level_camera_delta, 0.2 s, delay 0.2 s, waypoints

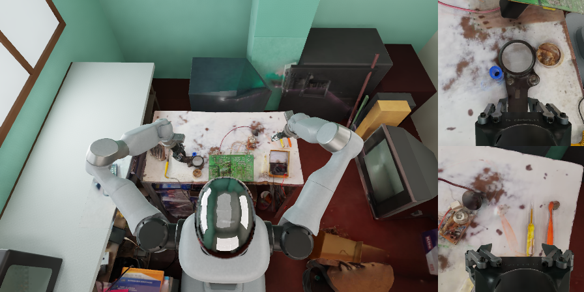R 339 1225 745, -8 95 29, 97 1 25, 92. L -215 1272 643, 24 97 -4, -19 1 -98, 38. Camera 1298, -1 87 50, 100 1 0

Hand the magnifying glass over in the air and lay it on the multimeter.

R500500500500500500499 L506424487500499500484
